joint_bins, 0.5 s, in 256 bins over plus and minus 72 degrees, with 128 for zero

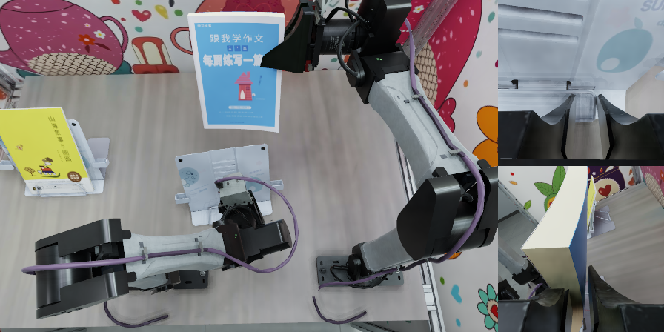R joints 9 94 80 14 -79 25, 351 -2 356, 3 100 0, 90 -3 -44, 14. L joints -76 77 26 -20 -50 -83, 158 32 33, 79 -3 -61, 15 -96 25, 24. Camera -23 28 810, 35 0 -94, -2 -100 -1

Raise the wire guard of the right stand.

128 128 128 128 128 128 0 144 123 130 126 154 142 70
